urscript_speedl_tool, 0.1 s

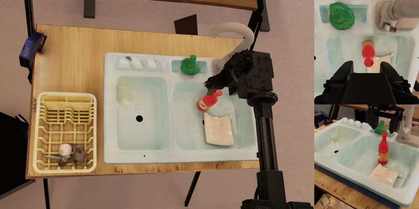R 289 624 236, 1 100 0, 100 -1 5, 44. Camera 780, 21 93 29, 98 -22 0

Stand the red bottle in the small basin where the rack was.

speedl(in_tool([0.004, 0.007, 0.005, 0.00, 0.00, 0.00]), a=5)
rq_move(39)
